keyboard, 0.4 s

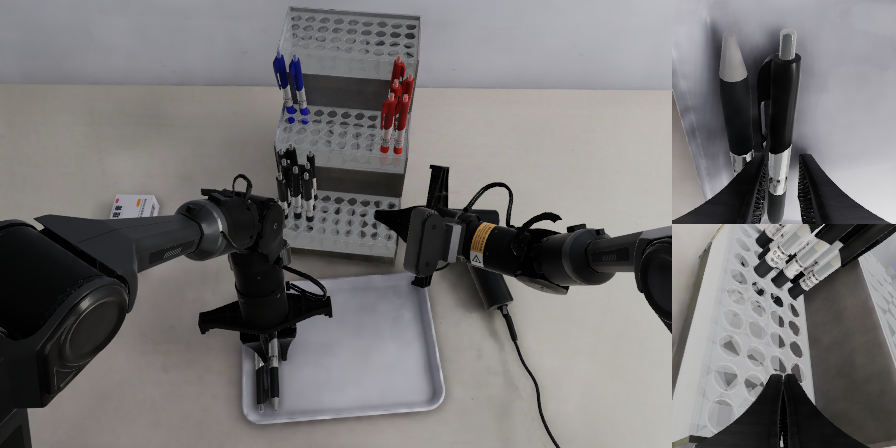R 59 643 408, -78 38 49, 14 -66 74, 0. L -95 697 235, 5 94 -33, 99 -1 12, 18. Camera 718, -1 85 52, 100 2 0

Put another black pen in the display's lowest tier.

L> x18
